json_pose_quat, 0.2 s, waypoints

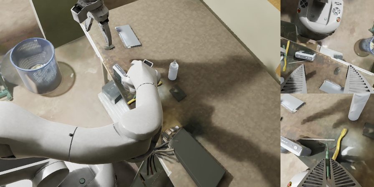R 533 -58 47, 26 31 -91, 44 -88 -18, 9. L 504 181 209, 0 0 -100, -20 98 0, 118. Camera 97 -619 1127, 34 42 -84, 79 -61 1
{"right": {"position": [0.533, -0.058, 0.047], "rotation": [0.128, -0.956, -0.207, -0.164], "gripper": 0.009}, "left": {"position": [0.504, 0.181, 0.209], "rotation": [0.002, 0.103, -0.995, 0.002], "gripper": 0.118}}

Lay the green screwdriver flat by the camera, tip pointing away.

{"right": {"position": [0.527, -0.044, 0.043], "rotation": [0.125, -0.972, -0.128, -0.153], "gripper": 0.001}, "left": {"gripper": 0.120}}
